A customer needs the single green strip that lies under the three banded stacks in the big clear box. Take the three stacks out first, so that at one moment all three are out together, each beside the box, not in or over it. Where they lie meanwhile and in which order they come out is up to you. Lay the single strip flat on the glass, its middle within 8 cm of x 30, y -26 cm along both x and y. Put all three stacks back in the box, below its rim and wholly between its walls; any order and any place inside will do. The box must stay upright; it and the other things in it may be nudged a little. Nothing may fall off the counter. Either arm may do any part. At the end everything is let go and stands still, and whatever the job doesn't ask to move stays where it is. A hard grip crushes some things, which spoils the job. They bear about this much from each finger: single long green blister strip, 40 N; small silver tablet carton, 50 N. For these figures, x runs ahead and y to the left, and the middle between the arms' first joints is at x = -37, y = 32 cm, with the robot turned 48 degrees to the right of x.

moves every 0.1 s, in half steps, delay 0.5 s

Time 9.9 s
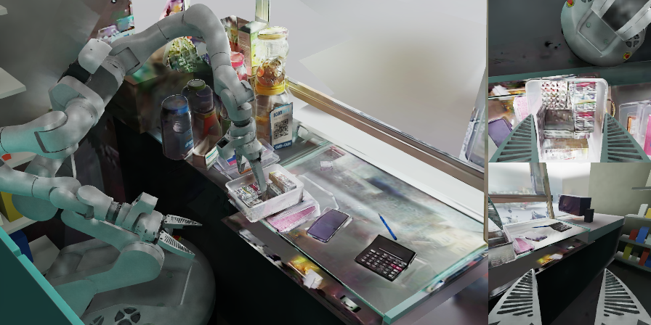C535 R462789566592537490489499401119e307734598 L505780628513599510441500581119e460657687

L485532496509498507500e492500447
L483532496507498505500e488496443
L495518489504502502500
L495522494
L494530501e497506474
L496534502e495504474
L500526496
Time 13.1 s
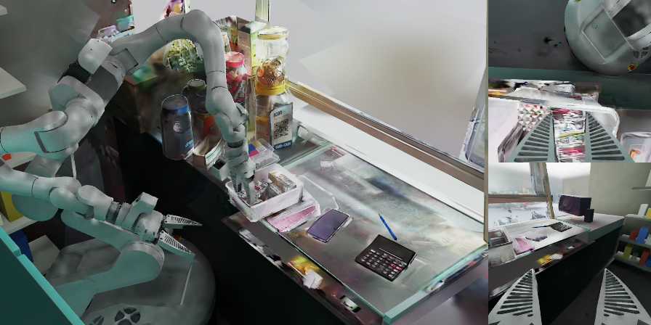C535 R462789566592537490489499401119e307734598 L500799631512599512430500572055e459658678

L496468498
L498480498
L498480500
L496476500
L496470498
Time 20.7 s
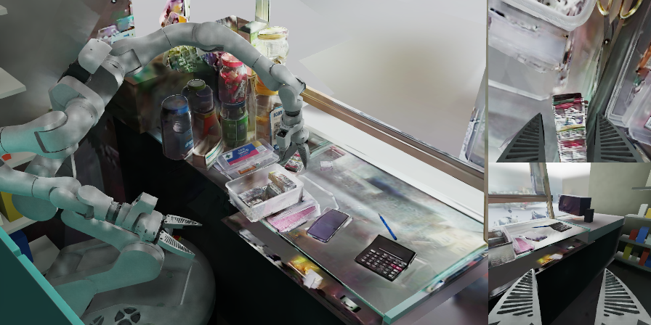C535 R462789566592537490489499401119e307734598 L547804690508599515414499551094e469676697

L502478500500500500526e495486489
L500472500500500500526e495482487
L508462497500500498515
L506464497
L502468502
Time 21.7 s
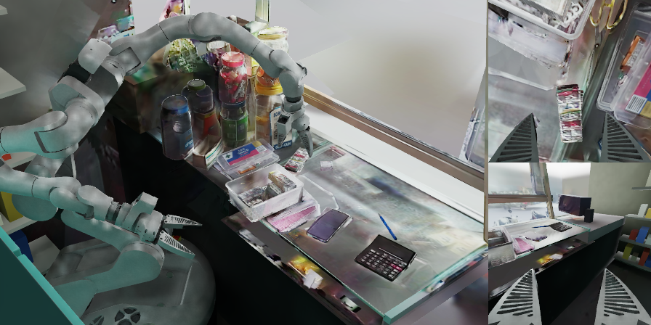C535 R462789566592537490489499401119e307734598 L548790691508599515413499550119e466668696

hold
L504498498500504498500e500498500
L511496489500512496500e498496500
L521496476501522492500e498496500
L532494460503534488500e496492502
L532492440502546486500e494490503
L528490423500556486500e492486503
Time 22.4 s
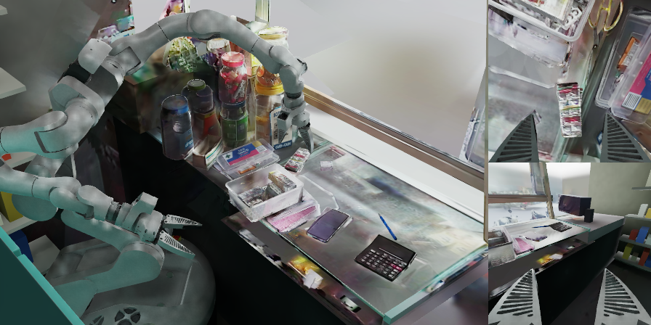C535 R462789566592537490489499401119e307734598 L548788691508599515414499550119e465667697

L518488404498562486500e492482503
L502486389498568486500e490480505
L481486377499574488500e489478505
L458488374499578490500e487478505
L434492378499580494500e487478505
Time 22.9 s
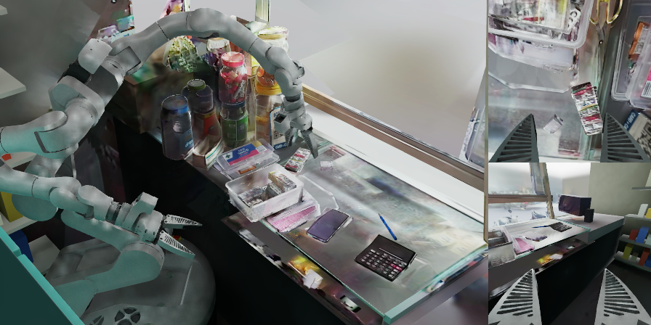C535 R462789566592537490489499401119e307734598 L554786679522597511435506576119e464664697

L411494389502580498500e487478505
L395496407504578502500e487480505
L386500430506574503500e487480505
L385502456511568505500e487480505
L389502478513562507500e489482505
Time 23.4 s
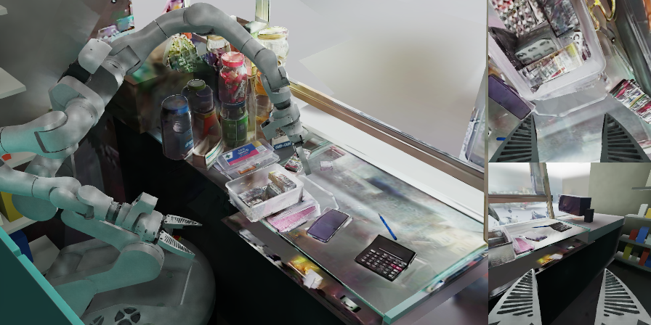C535 R462789566592537490489499401119e307734598 L548783649533594491496511599119e462659698

L399504499515556506500e489484505
L413504515515548506500e489486505
L430502522515540504500e490486505
L446500524512532503500e492490503
L462500520510522503500e494492503
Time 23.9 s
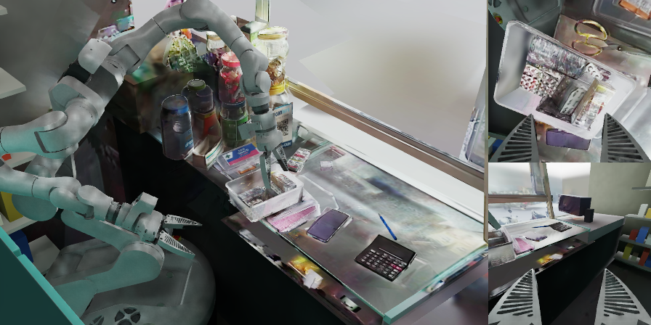C535 R462789566592537490489499401119e307734598 L521782633520596480556506583119e459655699

L479498512506512501500e496496500
L493500507502506500500e498498500
hold
hold
hold
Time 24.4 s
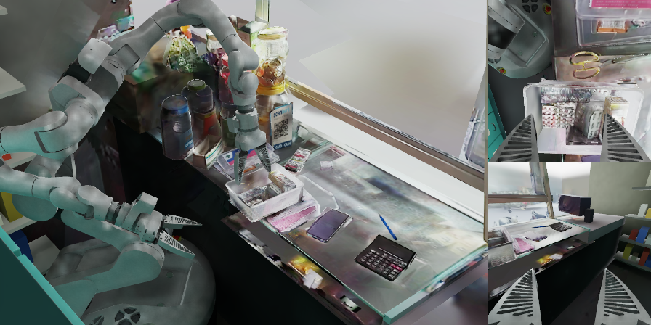C535 R462789566592537490489499401119e307734598 L505783638511598486579500561119e456652700

hold
hold
hold
hold
hold
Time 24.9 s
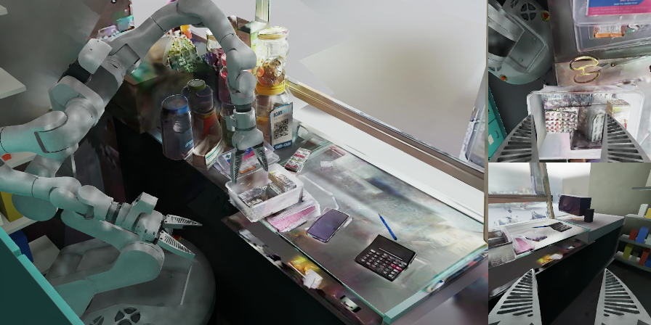C535 R462789566592537490489499401119e307734598 L504783639510599487581499559119e456651700

L500512502
L500524504
L498520504
L498522502
L500528502
L500534502
L500534502
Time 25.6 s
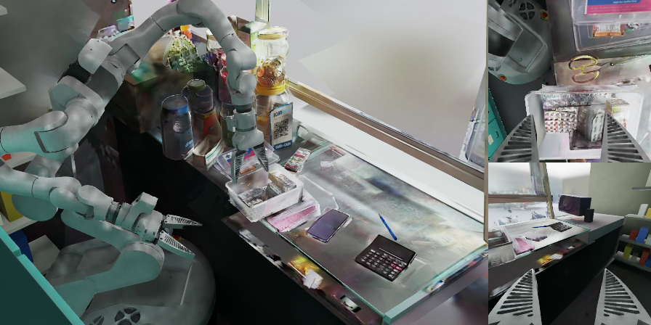C535 R462789566592537490489499401119e307734598 L504785639511598486581500559119e457652700

L498534502
L498522502
L498522500
L500528500
L500534502
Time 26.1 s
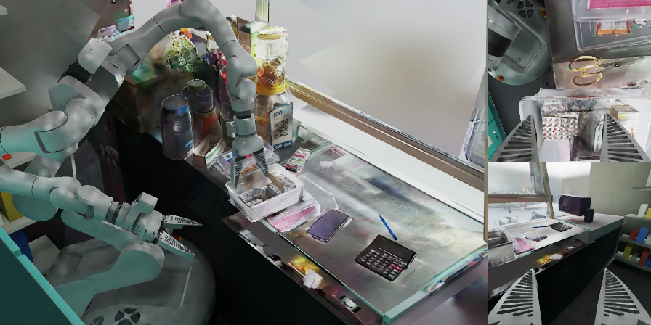C535 R462789566592537490489499401119e307734598 L504791639511598486581500559119e459655700

L498534502
L498534502
L498522502
L500522502
L500528500
